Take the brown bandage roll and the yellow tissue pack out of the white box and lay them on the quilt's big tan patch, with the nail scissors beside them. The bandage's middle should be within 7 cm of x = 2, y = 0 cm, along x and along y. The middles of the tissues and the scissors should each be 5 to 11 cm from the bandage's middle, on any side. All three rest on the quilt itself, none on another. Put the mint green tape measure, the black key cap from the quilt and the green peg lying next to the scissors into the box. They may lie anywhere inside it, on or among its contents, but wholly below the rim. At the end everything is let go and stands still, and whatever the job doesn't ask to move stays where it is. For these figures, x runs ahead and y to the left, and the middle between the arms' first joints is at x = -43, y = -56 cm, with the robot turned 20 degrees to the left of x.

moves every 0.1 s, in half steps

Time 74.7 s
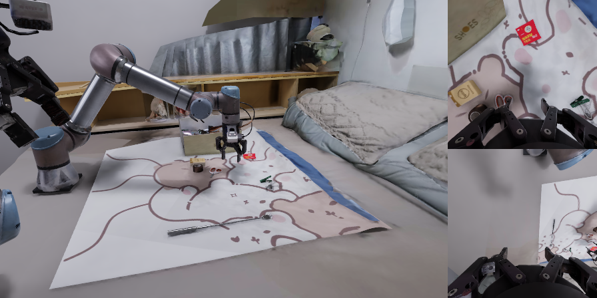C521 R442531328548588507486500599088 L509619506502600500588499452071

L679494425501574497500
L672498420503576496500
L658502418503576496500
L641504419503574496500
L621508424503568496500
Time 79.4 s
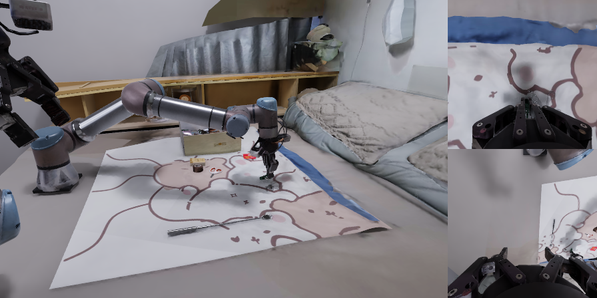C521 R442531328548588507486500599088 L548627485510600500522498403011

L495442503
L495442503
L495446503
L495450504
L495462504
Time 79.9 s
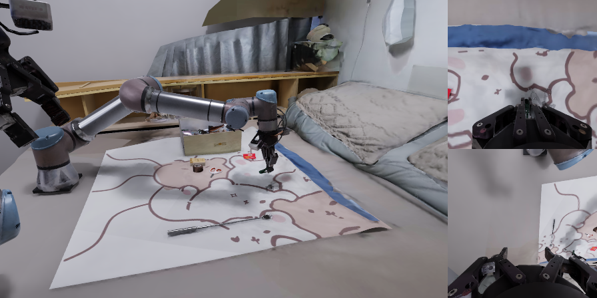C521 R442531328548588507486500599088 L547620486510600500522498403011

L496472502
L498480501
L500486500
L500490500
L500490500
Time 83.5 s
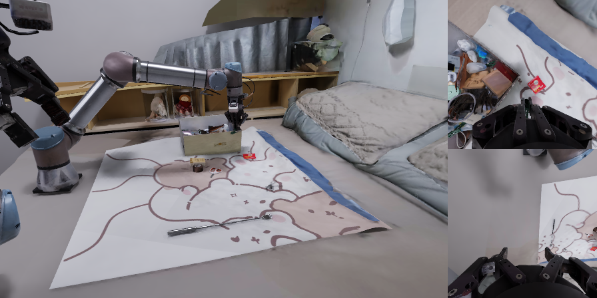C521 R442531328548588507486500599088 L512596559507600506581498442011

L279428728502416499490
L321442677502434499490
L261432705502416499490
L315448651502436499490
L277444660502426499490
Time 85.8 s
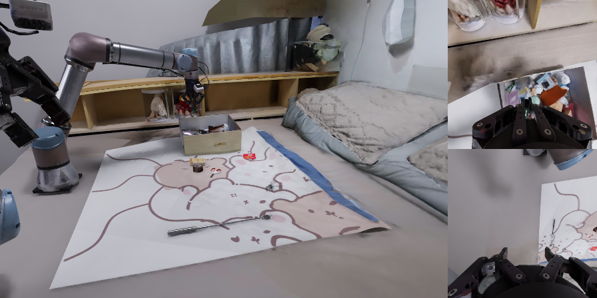C521 R442531328548588507486500599088 L454582605501599510600498506011

L495546507
L494552510
L494552510
L492554511
L492552511
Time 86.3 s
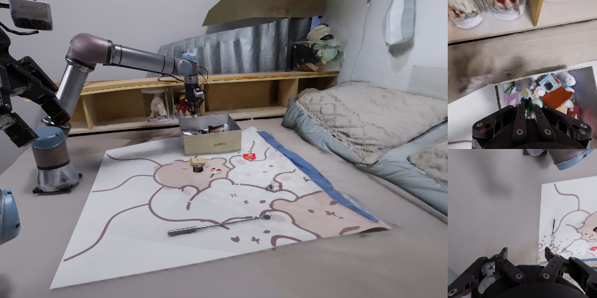C521 R442531328548588507486500599088 L453588606501599511600498506011

L493554508
L495554507
L496554506
L496554506
L495554504
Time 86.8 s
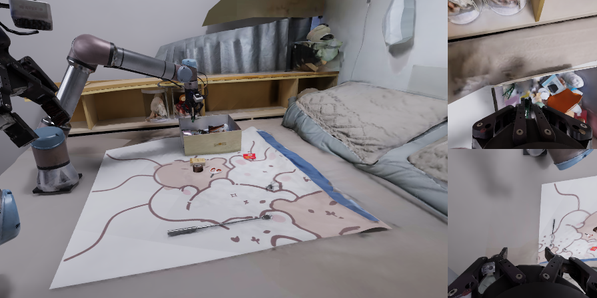C521 R442531328548588507486500599088 L452596607501599511600498506011

L495554504
L495556504
L495554504
L497554504
L497552504
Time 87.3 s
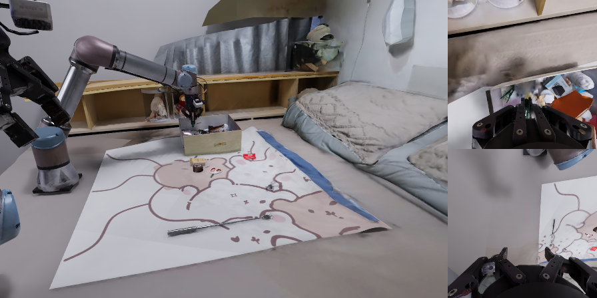C521 R442531328548588507486500599088 L451603608501599511600498506011

L499546503
L498540501
L500532500
L500524500
L500518500500500500514
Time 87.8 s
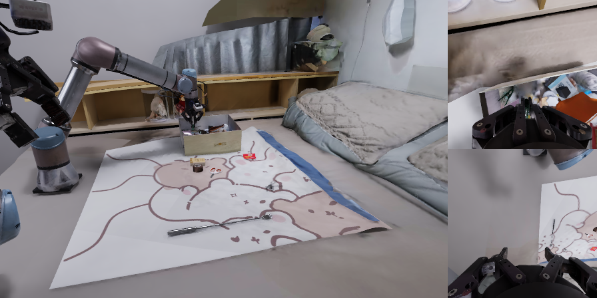C521 R442531328548588507486500599088 L451608608501599511600498506011

L500514500500500500513
L500510500500500500513
L500508500500500500513
L500494500500500500505
L500482500
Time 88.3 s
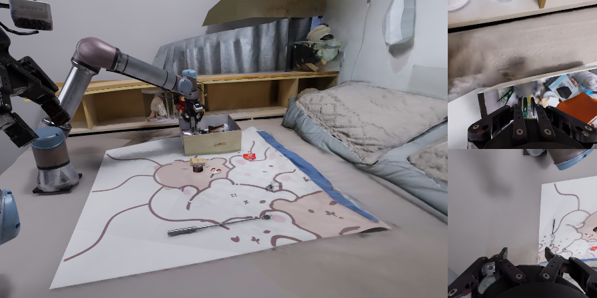C521 R442531328548588507486500599088 L451609608501599511600498506024

L499470498
L500458500
L500448500
L500446500499500498529
L500444500499500498529
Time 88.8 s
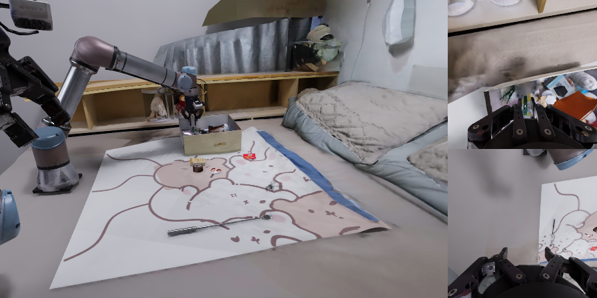C521 R442531328548588507486500599088 L451604608501599510600498506024

L501444502499500498529
L501444502500500500528
L501444502500500500513
L500444500
L500444500
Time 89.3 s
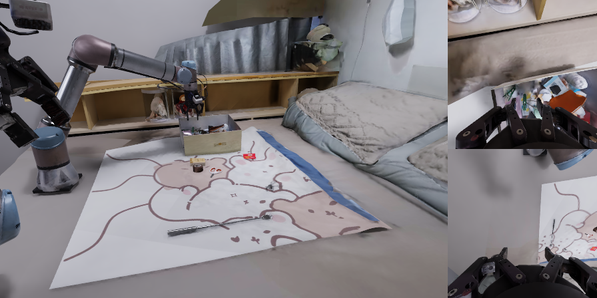C521 R442531328548588507486500599088 L451596608501599510600498506052

L500444500
L502444499500500500508
L503444501500500500508
L503454501502500499508
L502466499502500499508
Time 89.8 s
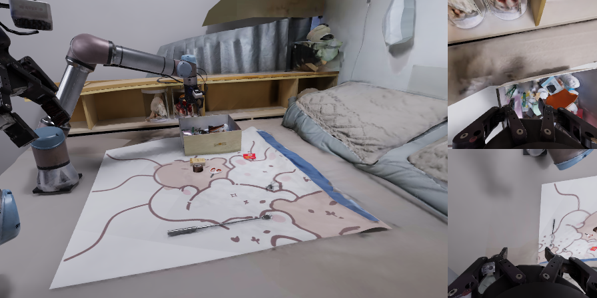C521 R442531328548588507486500599088 L451589608501599510600499507059

L500478500
L502486499
L502490499
L502492499
L502494499
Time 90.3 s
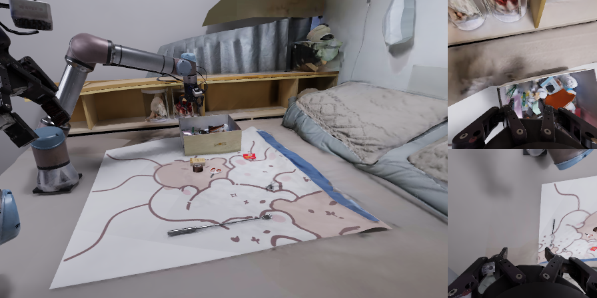C521 R442531328548588507486500599088 L451587608501599511600498506060

L500496500
hold
hold
hold
hold
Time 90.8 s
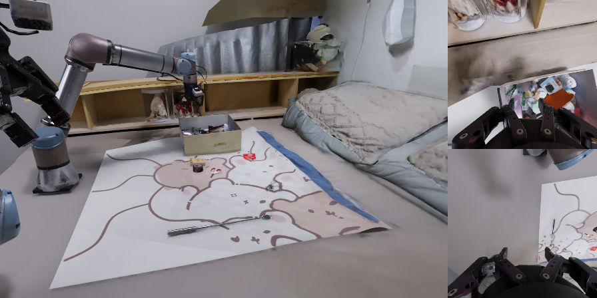C521 R442531328548588507486500599088 L451587608501599511600498506060

hold
hold
hold
hold
hold
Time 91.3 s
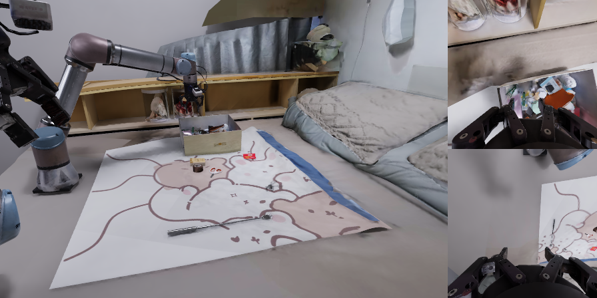C521 R442531328548588507486500599088 L451587608501599511600498506060

hold
hold
hold
hold
hold
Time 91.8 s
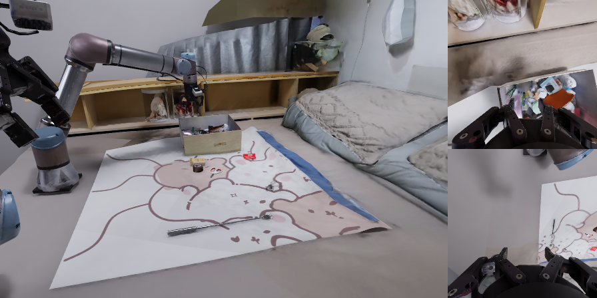C521 R442531328548588507486500599088 L451587608501599511600498506060

done
